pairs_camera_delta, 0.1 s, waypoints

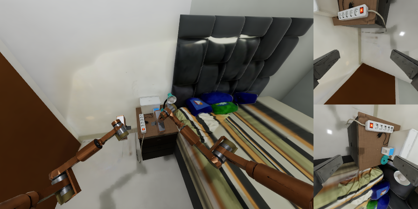R 4 166 845, -12 37 92, -21 -92 34, 84. L -250 202 795, -13 37 92, 21 92 -34, 84. Base. Camera 938, 1 -78 -62

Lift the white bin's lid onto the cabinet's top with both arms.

R: position x=+0 y=+0 z=+0 rotation rx=+0.3 ry=+0.1 rz=+0.0 | L: position x=+0 y=+0 z=+0 rotation rx=+0.3 ry=+0.1 rz=-0.7 | base forward=+14 left=+0 turn_left=-0.2
